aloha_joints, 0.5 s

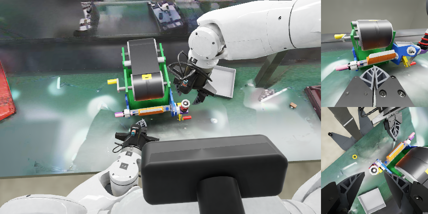R joints 32 -72 -54 -93 41 -7 49, 417 -70 240, -5 14 -99, 64 76 7, 51. L joints 100 -50 -42 -117 -34 7 42, 382 94 126, 89 -18 -42, -20 -98 0, 0. Camera 11 48 872, 50 -3 -87, -5 -100 0
[1.751, -0.866, -0.741, -2.046, -0.591, 0.127, 0.731, 0.00, 0.563, -1.263, -0.936, -1.626, 0.712, -0.122, 0.863, 0.57]

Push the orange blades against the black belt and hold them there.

[1.748, -0.900, -0.744, -2.031, -0.579, 0.141, 0.751, 0.00, 0.563, -1.263, -0.936, -1.626, 0.712, -0.122, 0.863, 0.58]
